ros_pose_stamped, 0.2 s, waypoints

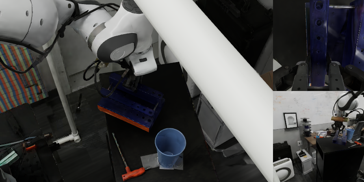R 532 67 131, 0 1 -100, -80 -60 0, 27. Camera 244 -507 1035, 26 51 -82, 89 -45 0
pose: {position: {x: 0.5324, y: 0.0670, z: 0.1312}, orientation: {x: -0.894, y: 0.447, z: 0.003, w: 0.003}}
gripper: {position: 0.0269}

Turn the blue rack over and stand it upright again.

pose: {position: {x: 0.5298, y: 0.0660, z: 0.1446}, orientation: {x: -0.896, y: 0.444, z: 0.000, w: -0.001}}
gripper: {position: 0.0004}
